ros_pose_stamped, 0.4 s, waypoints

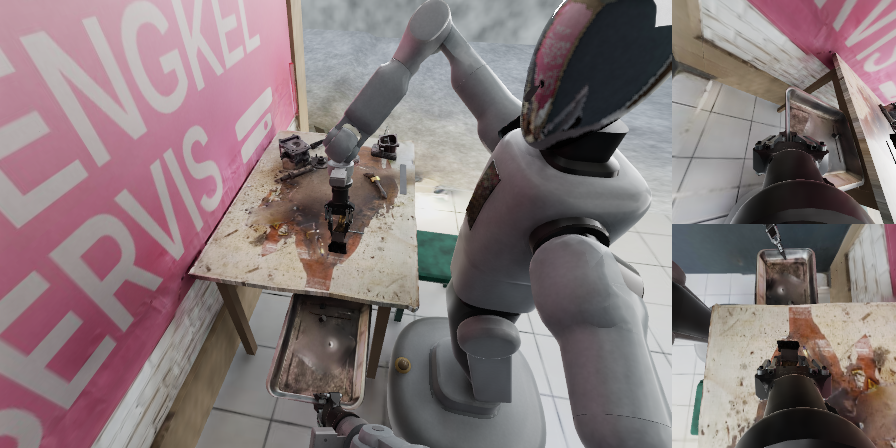R 427 -152 79, -1 23 -97, 100 2 0, 40. L 405 286 -69, 51 -48 -72, 3 -82 57, 12. Camera 304 545 803, 13 -71 -69, -98 -19 0
right_pose: {position: {x: 0.4270, y: -0.1517, z: 0.0786}, orientation: {x: -0.695, y: -0.709, z: -0.079, w: 0.084}}
right_gripper: {position: 0.0402}
left_pose: {position: {x: 0.4049, y: 0.2856, z: -0.0687}, orientation: {x: 0.922, y: 0.093, z: 0.249, w: 0.283}}
left_gripper: {position: 0.0116}

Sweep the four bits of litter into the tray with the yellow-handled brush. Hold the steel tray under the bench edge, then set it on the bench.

right_pose: {position: {x: 0.4175, y: -0.2132, z: 0.0774}, orientation: {x: -0.698, y: -0.707, z: -0.079, w: 0.084}}
right_gripper: {position: 0.0000}
left_pose: {position: {x: 0.4049, y: 0.2857, z: -0.0688}, orientation: {x: 0.921, y: 0.093, z: 0.249, w: 0.284}}
left_gripper: {position: 0.0000}
